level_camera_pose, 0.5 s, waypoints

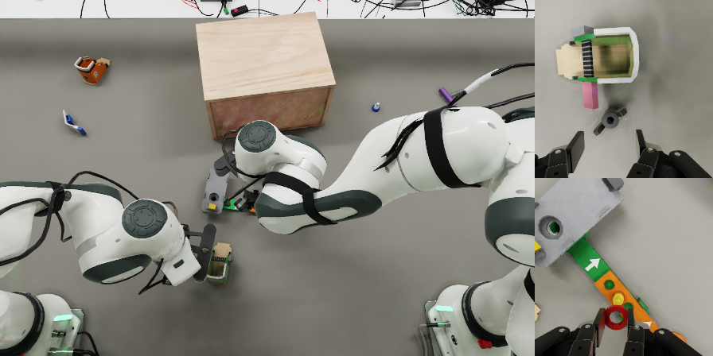R -6 958 346, 0 100 0, 75 0 66, 27. L -192 958 189, -1 100 0, -15 0 -99, 58. Camera 1028, 2 92 40, 100 -2 0
R499739337500600500575500566027 L452740297499600500485500401058

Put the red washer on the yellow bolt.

R498742338500600500575500566000 L452740297500600500485500401058
